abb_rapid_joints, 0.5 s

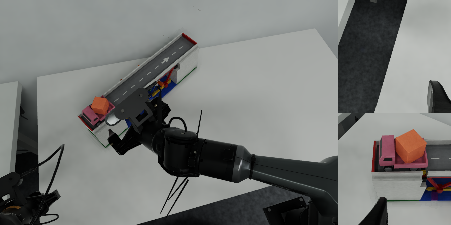R joints 60 103 -85 -41 36 54, 336 89 237, 68 39 -62, 50 -86 0, 96. L joints 20 62 -32 -6 39 7, 224 362 128, 40 11 -91, 27 -96 0, 22. Camera 98 54 740, 41 -11 -90, -26 -97 0
T_ROB_R: MoveAbsJ [59.9,103.1,-85.4,-40.8,36.2,53.6], vmax, fine, tool0;
T_ROB_R: g_MoveTo 96.2;
T_ROB_L: MoveAbsJ [19.8,62.1,-32.5,-6.0,39.5,7.3], vmax, fine, tool0;
T_ROB_L: g_MoveTo 21.6;

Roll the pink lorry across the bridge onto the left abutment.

T_ROB_R: MoveAbsJ [60.9,98.9,-80.8,-41.3,36.6,54.5], vmax, fine, tool0;
T_ROB_R: g_MoveTo 96.7;
T_ROB_L: g_MoveTo 22.0;
